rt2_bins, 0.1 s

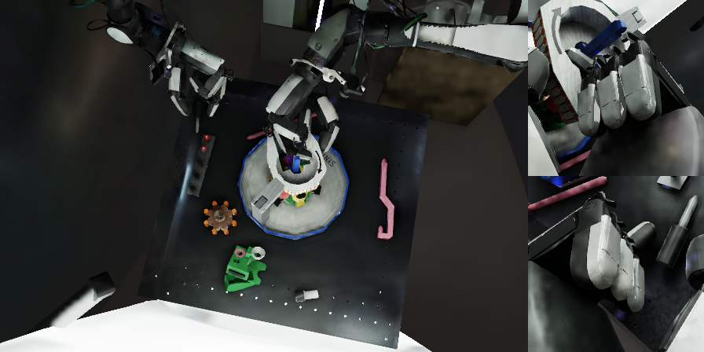R 325 -210 17, 64 11 -76, 16 -99 0, 30, tips 19 99 73, 20 44 78, 16 74 8, 35 72 0, 52 73 -14. L 405 49 153, 54 48 -69, 64 -77 -4, 16, tips 33 -88 66, 30 -45 68, 20 -72 11, 36 -69 -3, 50 -67 -14. Camera 735 22 1182, -25 -5 -97, -22 98 0

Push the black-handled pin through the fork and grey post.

0 128 128 127 128 128 128 181 128 128 128 128 128 128 128 128 128 128 128 128 128 128 128 128 128 128 128 128 128 255 128 128 128 128 128 128 128 128 128 128 128 128 128 128 128
